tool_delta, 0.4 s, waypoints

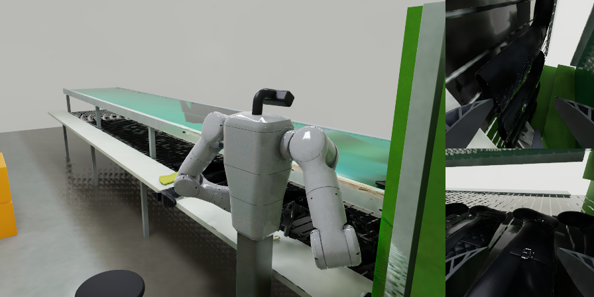R 539 691 1235, 62 27 74, 76 2 -65, 89. L 382 707 1387, 94 34 4, 33 -92 21, 90. Camera 785, 0 25 97, 100 0 0

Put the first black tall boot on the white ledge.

L501493509518512503500
